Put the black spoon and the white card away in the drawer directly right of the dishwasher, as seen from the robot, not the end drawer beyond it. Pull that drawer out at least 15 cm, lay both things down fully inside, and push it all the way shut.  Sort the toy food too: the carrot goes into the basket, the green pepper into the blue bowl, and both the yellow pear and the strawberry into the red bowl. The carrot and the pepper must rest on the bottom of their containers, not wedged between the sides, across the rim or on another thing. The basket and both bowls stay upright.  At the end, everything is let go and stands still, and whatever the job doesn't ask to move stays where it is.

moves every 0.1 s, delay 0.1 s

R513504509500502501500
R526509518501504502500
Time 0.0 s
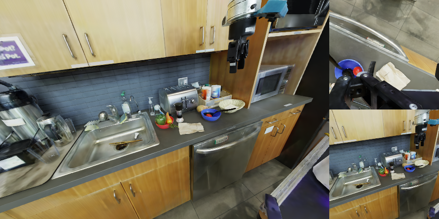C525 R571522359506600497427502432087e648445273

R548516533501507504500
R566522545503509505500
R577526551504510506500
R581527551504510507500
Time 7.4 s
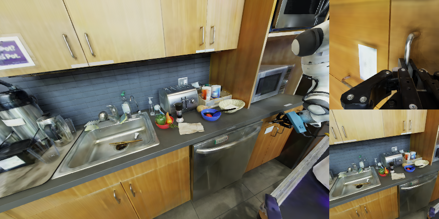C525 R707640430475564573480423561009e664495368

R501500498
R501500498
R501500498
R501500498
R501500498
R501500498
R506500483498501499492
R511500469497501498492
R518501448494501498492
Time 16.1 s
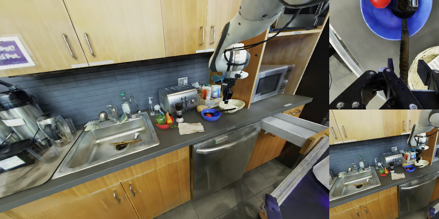C525 R600581423500600506523494597042e578463314

R500499504
hold
hold
hold
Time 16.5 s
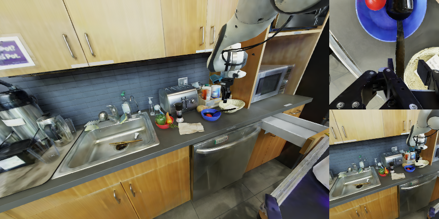C525 R599580424502600506523493597042e576465314

hold
R498499499
R498499499
R498499499
R498499499
R498499499
R498499499
R499515500500499501495
R500531502500499501495
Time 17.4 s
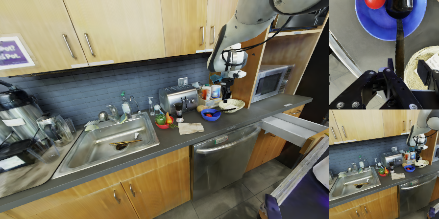C525 R600580424503600506523493597041e576465314

R502542504
R504547508
R505542510
R506537510503500500500
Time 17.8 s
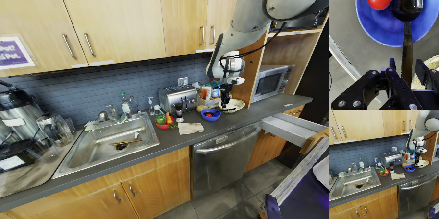C525 R599591423501600504523496597036e576467319

R506532510503500499500
R506531510503500499500
R507523509503499498500
R508517508503499498500
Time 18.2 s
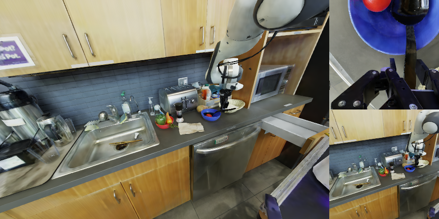C525 R598599424500600504523496597036e575470324

R508511507503500498500
R508508506503500499500
R508506505503500499464
R508505505503500499464
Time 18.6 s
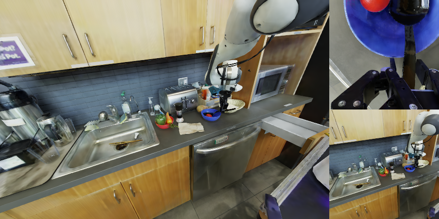C525 R598601425500600504523496597035e575472325

R508505503502500498466
R506505501501500498475
R504504500501500499480
R504504500501500499480
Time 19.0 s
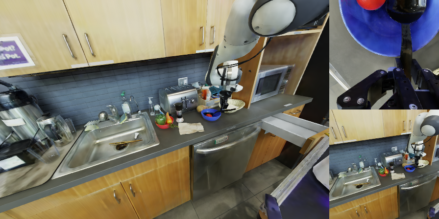C525 R599601426501600506523494597020e574472326

R504504500501500499481
R504504500
R504503499
R503503498
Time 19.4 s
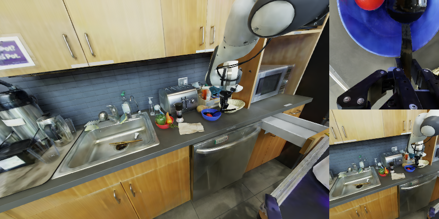C525 R600601426501600507523493597020e574473326

R502502498
R502502498
R501502498
R501501498
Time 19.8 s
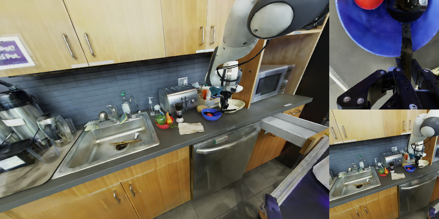C525 R600602426501600507523493597020e573473326

R500501498
R500500498
R500500498
R500500498
R500500498
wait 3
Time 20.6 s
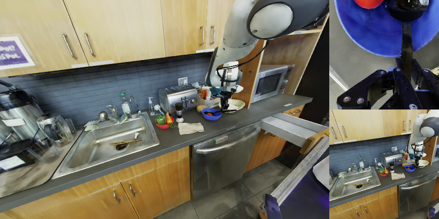C525 R601602426502600507523493597020e573473326

hold
hold
hold
hold
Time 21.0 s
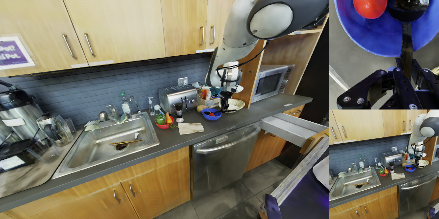C525 R601602426502600507523493597020e573473326

R499484498
R499468496
R505451492
R508437488
